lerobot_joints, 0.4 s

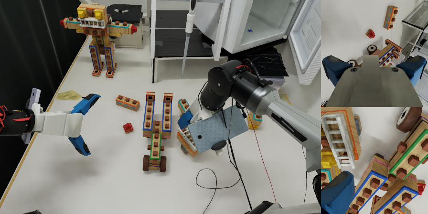R joints 28 76 -66 -2 68 -37, 293 -152 144, 28 5 -96, -41 91 -7, 47. L joints 12 64 -41 -47 58 106, 278 146 150, 48 -59 -65, 72 -16 68, 47. Camera -136 -16 705, 66 -5 -75, -3 -100 5
{"right_j1.pos": 27.8, "right_j2.pos": 76.4, "right_j3.pos": -65.7, "right_j4.pos": -2.2, "right_j5.pos": 67.8, "right_j6.pos": -36.9, "right_grip.pos": 33, "left_j1.pos": 11.7, "left_j2.pos": 64.2, "left_j3.pos": -40.7, "left_j4.pos": -47.3, "left_j5.pos": 57.5, "left_j6.pos": 105.6, "left_grip.pos": 33}

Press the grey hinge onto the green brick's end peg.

{"right_j1.pos": 22.9, "right_j2.pos": 73.8, "right_j3.pos": -62.6, "right_j4.pos": 4.1, "right_j5.pos": 68.6, "right_j6.pos": -47.2, "right_grip.pos": 34, "left_j1.pos": 11.7, "left_j2.pos": 64.2, "left_j3.pos": -40.7, "left_j4.pos": -47.3, "left_j5.pos": 57.5, "left_j6.pos": 105.5, "left_grip.pos": 33}
